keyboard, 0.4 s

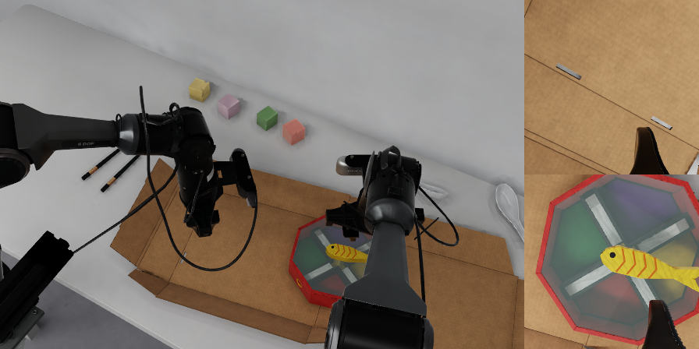R 169 832 519, 2 98 22, 100 -2 0, 41. L -102 877 575, 0 100 1, 21 0 -98, 45. Camera 984, 0 79 61, 100 0 0

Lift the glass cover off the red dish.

R> a4 f14 w4 k3 q16 l2 z3
